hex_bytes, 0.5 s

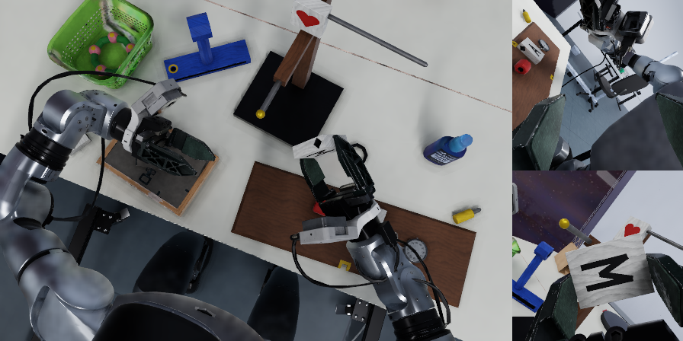R 85 608 146, -48 -29 83, 61 -79 8, 56. L -80 661 141, 89 -4 -46, -28 -84 -46, 67. Camera 833, 0 98 19, 100 0 0

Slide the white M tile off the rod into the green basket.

9AE4F788C78FB00B217377FE8037FF80081280E2B0
